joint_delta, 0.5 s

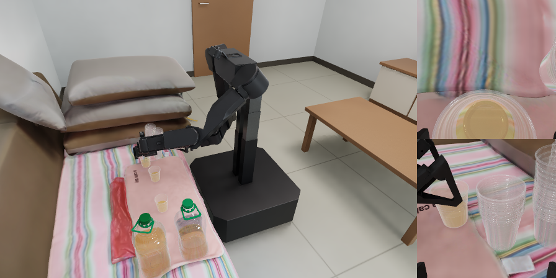R joints 10 -5 51 -88 -5 -75 -3, 412 -60 135, 88 -41 -25, -42 -91 1, 80. L joints 49 2 -50 34 8 -58 -22, 605 -80 90, 0 -58 -81, -100 1 -1, 78. Torso joints 160. Base. Camera 671 1169 1018, -28 -78 -56, -94 34 0

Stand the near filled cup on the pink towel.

R500500500500500500500501 L514534469422464518569499
